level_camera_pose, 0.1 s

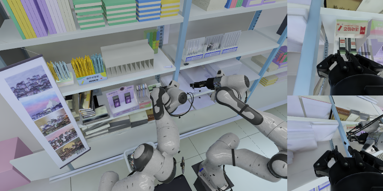R 349 800 916, -63 54 55, -75 -27 -60, 49. L 116 898 981, -33 51 80, -92 3 -40, 29. Camera 1011, 0 70 71, 100 0 0
R587700479437554555425473440049 L529724495467551580408503460029

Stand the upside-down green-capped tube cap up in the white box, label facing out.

L529724495467551580408503460048
